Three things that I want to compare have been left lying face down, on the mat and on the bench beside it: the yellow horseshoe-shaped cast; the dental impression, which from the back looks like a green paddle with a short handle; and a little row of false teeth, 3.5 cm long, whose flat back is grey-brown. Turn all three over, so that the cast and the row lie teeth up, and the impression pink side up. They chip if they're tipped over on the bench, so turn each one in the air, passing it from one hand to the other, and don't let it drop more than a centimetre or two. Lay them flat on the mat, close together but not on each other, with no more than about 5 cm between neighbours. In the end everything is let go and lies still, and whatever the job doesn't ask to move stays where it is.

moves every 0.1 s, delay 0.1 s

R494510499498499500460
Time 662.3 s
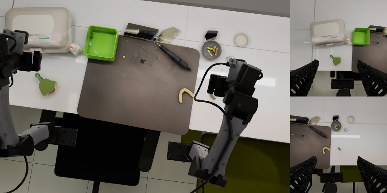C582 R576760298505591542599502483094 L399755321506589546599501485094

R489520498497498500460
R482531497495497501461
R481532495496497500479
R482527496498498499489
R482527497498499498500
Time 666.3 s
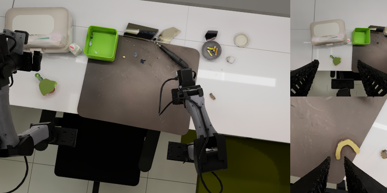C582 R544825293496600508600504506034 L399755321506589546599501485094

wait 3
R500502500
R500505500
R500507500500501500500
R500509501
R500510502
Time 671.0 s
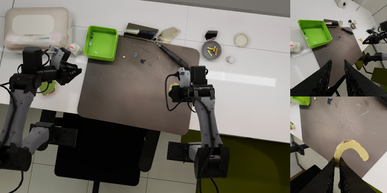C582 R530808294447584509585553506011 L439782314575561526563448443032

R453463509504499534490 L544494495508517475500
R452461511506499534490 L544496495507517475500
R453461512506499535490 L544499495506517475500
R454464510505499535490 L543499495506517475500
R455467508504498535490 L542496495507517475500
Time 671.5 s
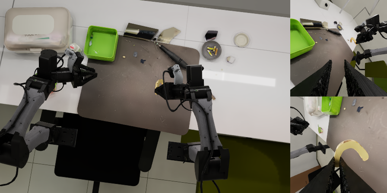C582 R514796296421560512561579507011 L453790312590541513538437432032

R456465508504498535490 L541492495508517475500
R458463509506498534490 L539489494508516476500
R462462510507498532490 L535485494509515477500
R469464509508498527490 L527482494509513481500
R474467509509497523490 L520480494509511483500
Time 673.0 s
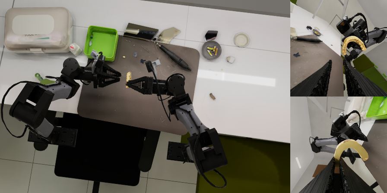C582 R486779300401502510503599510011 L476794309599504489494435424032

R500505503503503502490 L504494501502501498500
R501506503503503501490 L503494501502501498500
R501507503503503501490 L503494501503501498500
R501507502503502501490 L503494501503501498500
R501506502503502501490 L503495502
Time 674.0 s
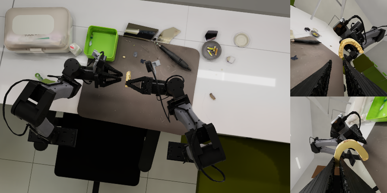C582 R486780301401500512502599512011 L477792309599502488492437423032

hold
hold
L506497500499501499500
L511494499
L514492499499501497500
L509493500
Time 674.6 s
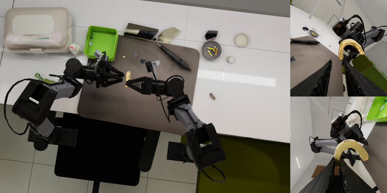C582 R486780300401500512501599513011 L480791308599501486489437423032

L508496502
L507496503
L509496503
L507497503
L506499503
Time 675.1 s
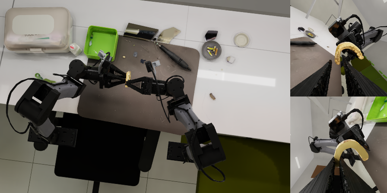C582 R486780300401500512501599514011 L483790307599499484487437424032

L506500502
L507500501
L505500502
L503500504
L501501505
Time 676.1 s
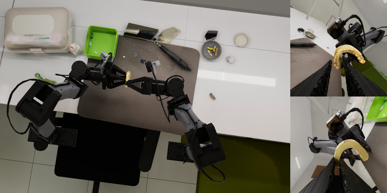C582 R486780300401500512502599513011 L486789307599499486488437423032

hold
hold
hold
hold
L500501500499501500467
L500501500499501500467
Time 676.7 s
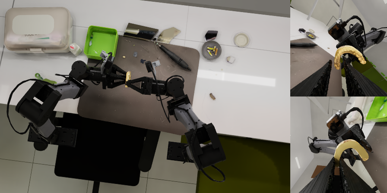C582 R486780300401500512502599513011 L486790307599499487489437423023

L500500499500501500487
L500500499500501500487
L500500499500501500487
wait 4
R500500501499500500516
R500499500499500500516
R500499500500500500513
hold
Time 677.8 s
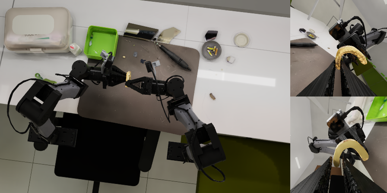C582 R486781300401500512502599513026 L486790308599499487489437423013

hold
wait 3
R511500499501501498500
R521500498502502495500
R533504496505505489500 L494504500500500504490
R541508495507508483500 L489508500501500509490
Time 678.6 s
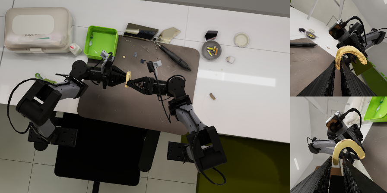C582 R489780301401503515505599513026 L486790308599499486489436424013

R542519493507508479500 L487512498503500516490
R541529492505508476500 L486512497506500521490
R540533496504509475509 L487515497507500524490
R541530497505510474509 L488523497506500528490
R542526498507510474505 L487532496504498531490
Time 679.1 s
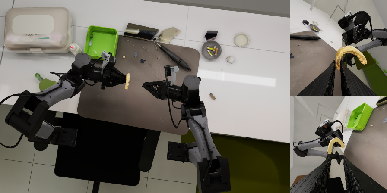C582 R505786300408525530531593520033 L484792307597519485500437422013

R542523498508510474500 L486534493504499532490
R543522499509510474500 L485531492505499532490
R543520499509510474500 L486526490506501532490
R544519500510510474500 L485523491507501531490
R544519499510510474500 L485522493507501531490
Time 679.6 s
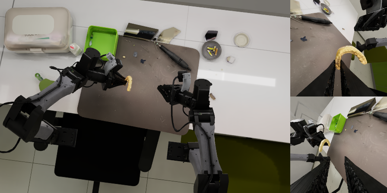C582 R522795299425548546561576521035 L482802306584553487524443421013

R544522499508509475500 L484523494507501531490
R544525497506508475500 L484524495506501531490
R544528496499500476500 L484528496505500532490
R543527495494493477500 L483531496504500533490
R542525495490487478500 L483530496504500533490
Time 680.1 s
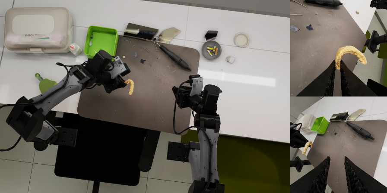C582 R539802300447563557583553519035 L481808304561579491540460418013

R540521496489483478500 L483528498504500533490
R539519493489481479500 L483526499505499533490
R538518491489481479500 L482525499504499533490
R539519490488481479500 L481524499504498533490
R539521489486481480500 L480523500504497533490
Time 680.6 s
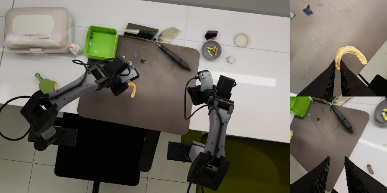C582 R555810300460583539591532527035 L481817304530595495548480415013

R541521490486482480500 L479520500503497530490
R542521489485483480500 L479516499503497526490
R541521489485484480500 L479518498502498519490
R538520489485485482500 L480519498501498514490
R529516490488488486500 L483517498500498510490
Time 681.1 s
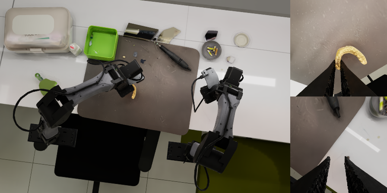C582 R570818300478596519590513542035 L481824304506600498552495415013

R522517490489490489500 L484514498500499509490
R517517492490492490500 L486510497500499507490
R514517494491493491500 L486508497500499507490
R512516497493494492500 L487508497500499507490
R510512499495496494500 L487508497500499506490
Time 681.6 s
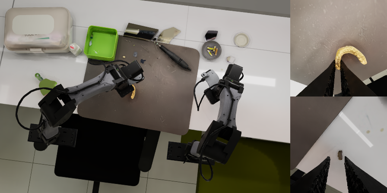C582 R577824298490599507586505550035 L480826304503600498553497415013

R506512500495496495500 L487508496500500506490
R504512499495496496500 L488508496499500506490
R502513498495496496500 L491506496499500505490
R502513497495497496500 L494503497499500503490
R501514496495497497500 L495501497
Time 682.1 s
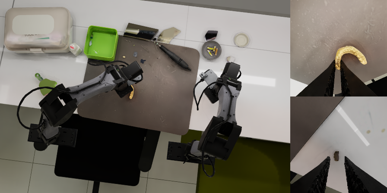C582 R580827299498600504583500555035 L478828304499600499554499416013

R500513494495498498500 L496500497
R499511493495499500500 L497499498
R499510492495500500500 L498499498
R498509492495500501500
R498509492495500501500
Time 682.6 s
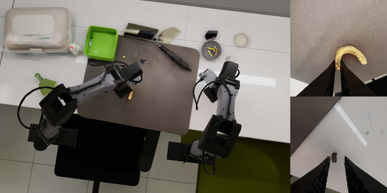C582 R580828300501600504582497557035 L477828303498600498554500416013

R498509492495500501500 L501498500
R498508492495500501500 L501498501
R498504494497500501500 L501498501
R498501496 L501498501
R499500497 L501498500
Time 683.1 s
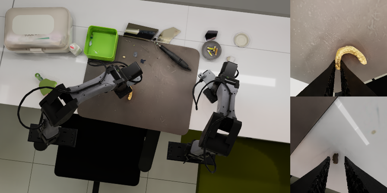C582 R580831298501600500582500557035 L477828303497600498554500416013

R499500497 L501498501
R499500498 L501498501
R499500498 L501498500
R499500498 L501498500
R499500498 L501498501
R499500498 L501498501
L501498501
L501498501
L501498501
L501498501
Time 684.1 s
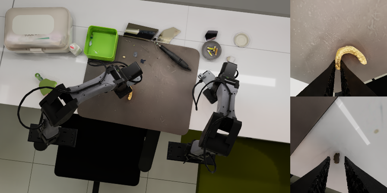C582 R580831297500600499582500557035 L477828303497600498554500416013

hold
hold
L501498501
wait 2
L502501502
L504504503
L504504503
L505507503
L505510503
L504513503
L504516503
L504519503
L504522502
L503524501
L501527500
L500525500
L500525500
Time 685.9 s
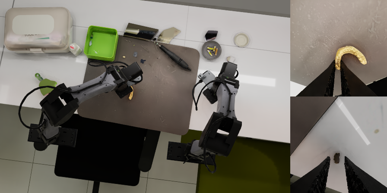C582 R580831297500600499582501557035 L478830304499600499554500416013

L500527500
L500527499
L500500500500500500490
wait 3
R501501499
R503504497
R503504497
R504504499
R506504500
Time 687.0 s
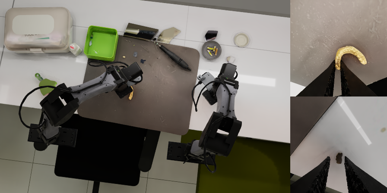C582 R579832296499600497582502557035 L478830304499600499554500416013

R506504501
R506505504
R505506506503500499500
R505508507503501499500
R505511506
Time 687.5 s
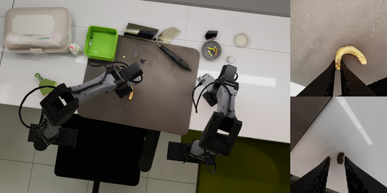C582 R580833294499600497582502557035 L478830304499600499554500416013

R505513505
R505514505
R500500500500500500500
R500500500
R500500501
R501499501
R500498501
R500497501
R500497501
R501497501501500500464 L500501500500500500515
R501497501501500500464 L500500500500500500515
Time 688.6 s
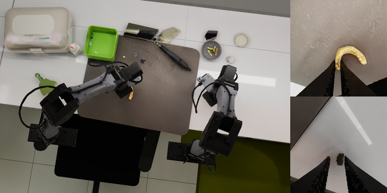C582 R580834295500600497582502557025 L478830304499600499554500416014

R500496501501500500487 L500500500500500500513
R500497501501500500486
R500497502501500500486 L499491499
R501497502 L499482499
R501486503502501501490 L499476499501502497500
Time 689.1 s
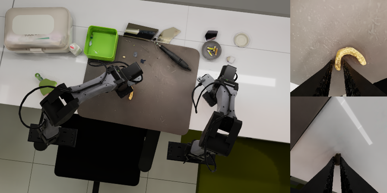C582 R580834294499600497582502557014 L478830304499600499554500416027

R500476503504503503490 L499470500502503494500
R497465504507507509490 L500468499504505488500
R493459507511511514490 L499471497505508485500
R482460508512513519490 L499477496504510482500
R471464508512514521490 L503480501505510480500
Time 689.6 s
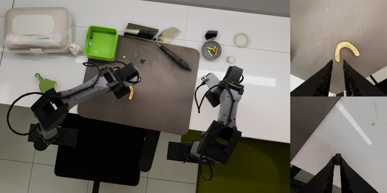C582 R580824294494600504585503552014 L477822303508600503550499413027

R461471509513515523490 L507480504506511478538
R457476511513516524490 L510478504507511476538
R453481510513517525490 L512476504508512475520
R451486509512517526490 L512475504508512475500
R450487512513517525490 L512474505508512475500
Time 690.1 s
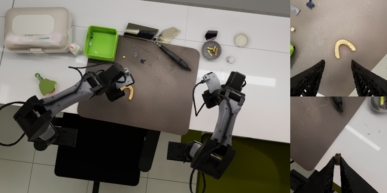C582 R568814294473594521590517539014 L474818302529595507541494409065

R452485517515517525490 L512474504509512474500
R455482520516517524490 L512473504509513474500
R456481522517517524490 L512472503509513474500
R457479523517517524490 L513470504510513473500
R457478524517518525490 L512470503510513473500
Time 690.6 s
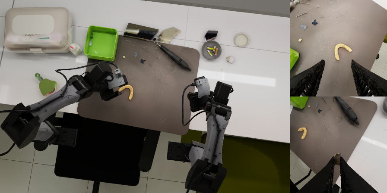C582 R552812293458583537590533527014 L474814302550586509531492405065

R458476525514515526490 L511469503511514473500
R459474525512511526490 L511468503511514473500
R459472525506505527490 L510467502512514473500
R458472522502499528490 L509466501512514473500
R456472520500494528490 L508465500512514472500
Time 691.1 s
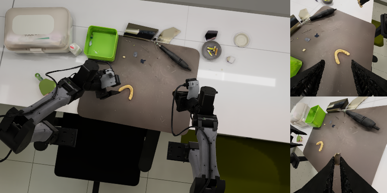C582 R534808296444565551581555518014 L473809303572569508518492402065

R454473518498491529490 L507464500513514472500
R453470517498490529490 L506464499513514472500
R453466517499489529490 L506462499514515472500
R452464518500488529490 L506461498514515472500
R452463518501488529490 L506463498514515473500
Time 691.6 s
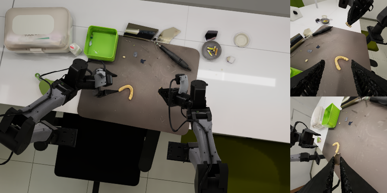C582 R520806297425553540562577515014 L472805304586550505508495400065

R452462518501488529490 L506467496513514474500
R453461516501488529490 L506471495512514475500
R455463514501488528490 L507474494510513476500
R460466511501488526490 L507474495509512478500
R467469508503490522490 L506476495509510481500
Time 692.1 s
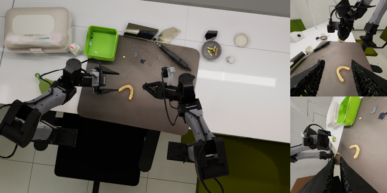C582 R501800302407528525532594511014 L474798305597523497496507400065

R472472505504491519490 L504478495508508484500
R477474503505492517490 L503481495507507487500
R480478501504492515490 L502485495506506489500
R483481501504493513490 L501489495505505491500
R487482500505494510490 L501491494503505493500
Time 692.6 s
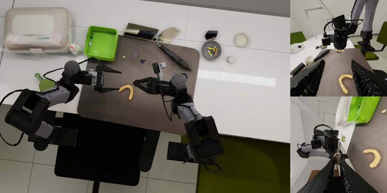C582 R492797304402512518513599508014 L476793305599508492491514401065

R488483500506495508490 L502493493502504495500
R488484501507496507490 L504494493502504496500
R486487501506496507490 L505496494502503497500
R487489503506496506490 L506498495501503498500
R490488504506497505490 L505498495501503498500
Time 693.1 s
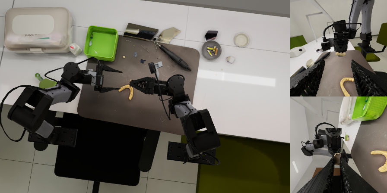C582 R489795303401506514507600507014 L477792305600504491490517402065

R493487504507498504490 L504498497
R495489504507499504490 L502497498
R495490503507499504490 L502497498
R495491503506499503490 L502497498
R496492503506499503490 L502497498
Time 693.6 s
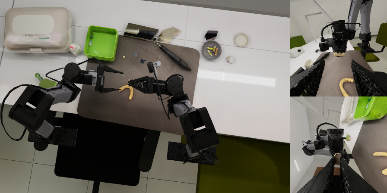C582 R487794303401504513505600508014 L478792305599503490490517402065

R497493503505499503490 L502497498
R498493503505499502490 L501498499
R499494501504500502490 L501498499
R499495500503500501490
R500498499
